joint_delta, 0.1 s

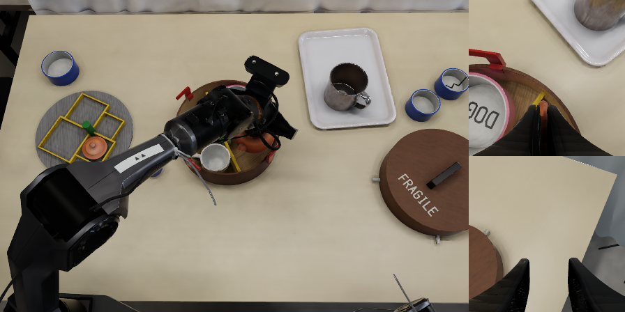R joints -64 35 -35 0 49 -1, 94 -475 243, 32 -65 -69, -89 -46 2, 31. L joints -44 120 -92 6 33 -14, 399 -57 125, 47 -32 -82, -55 -84 1, 8. Camera 8 -16 849, 37 3 -93, 3 -100 -1

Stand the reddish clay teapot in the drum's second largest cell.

R500500500500500500501 L499511507504489494492
